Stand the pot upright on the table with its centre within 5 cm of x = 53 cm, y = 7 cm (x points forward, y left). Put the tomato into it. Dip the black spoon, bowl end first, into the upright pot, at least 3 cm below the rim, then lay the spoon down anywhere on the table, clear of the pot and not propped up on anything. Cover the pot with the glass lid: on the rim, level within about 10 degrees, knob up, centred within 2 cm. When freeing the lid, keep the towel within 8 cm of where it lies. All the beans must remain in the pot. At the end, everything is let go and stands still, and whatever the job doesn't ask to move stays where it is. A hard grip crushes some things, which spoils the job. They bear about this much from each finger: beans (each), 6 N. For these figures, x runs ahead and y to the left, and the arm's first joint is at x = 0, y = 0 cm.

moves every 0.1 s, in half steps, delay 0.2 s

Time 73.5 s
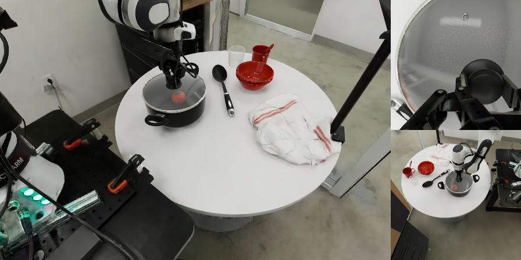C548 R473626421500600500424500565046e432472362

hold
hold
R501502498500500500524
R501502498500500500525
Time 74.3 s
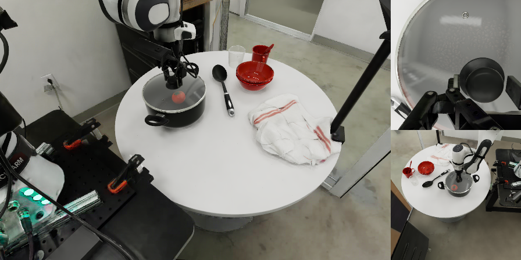C548 R473626422500600501424499565066e432473362

R498504495
R497502497
R497502497
hold
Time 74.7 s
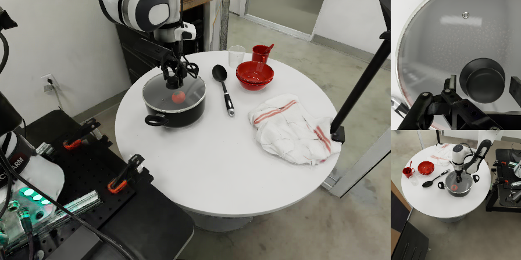C548 R473627422500600501424500565070e432473362

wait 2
R499472497
R499446497
R498396488
R494354476
R488330444
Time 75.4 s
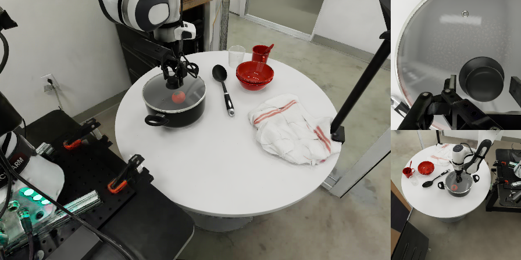C548 R474624423500600502424499565070e431470359

R482322415
R476350402494498500500
R475380402494498500500
R476424426494500500500
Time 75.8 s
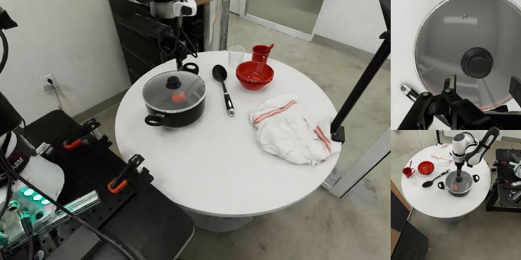C548 R474602418500600503424498565070e427460348

R479456449494500500500
R485478466494500500500
R492488477494500498500
R495490481494500498500
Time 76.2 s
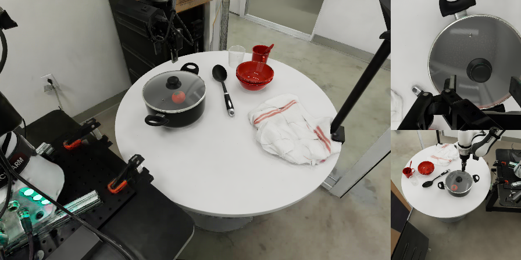C548 R472594411499600503424497565070e422453337

R498490484494500498500
R496488488
R497488492
R497492497
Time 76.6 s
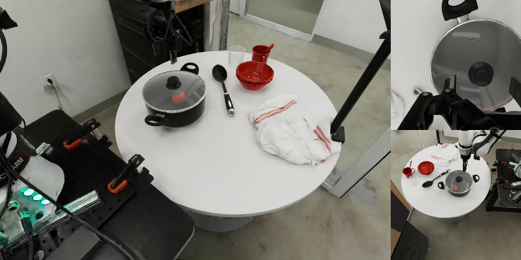C548 R471594409499600502424498565070e422452336

R499496497
hold
hold
hold
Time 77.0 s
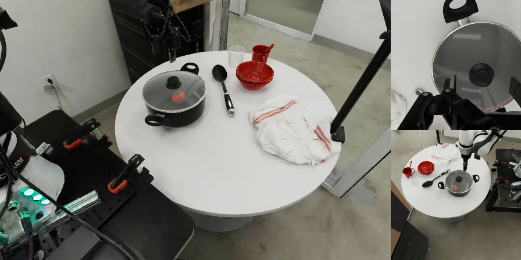C548 R471592409500600501424499565070e421452335

hold
hold
hold
hold
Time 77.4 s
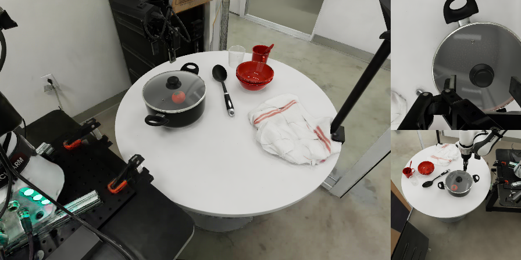C548 R471592408500600501424499565070e421452335

hold
hold
hold
hold
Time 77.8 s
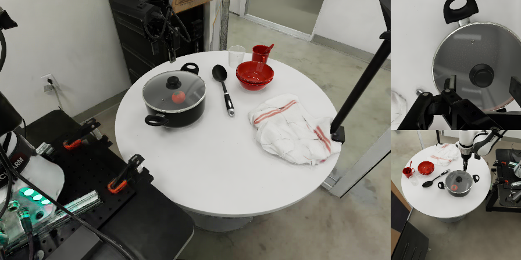C548 R471592408500600501424499565070e421452335

hold
hold
hold
hold
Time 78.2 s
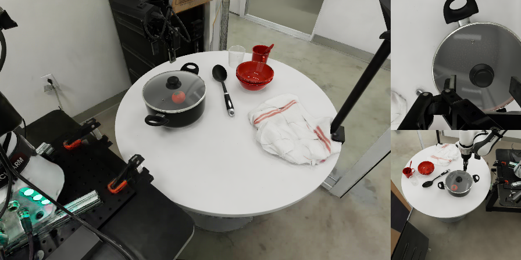C548 R471592408500600501424499565070e421452335

done
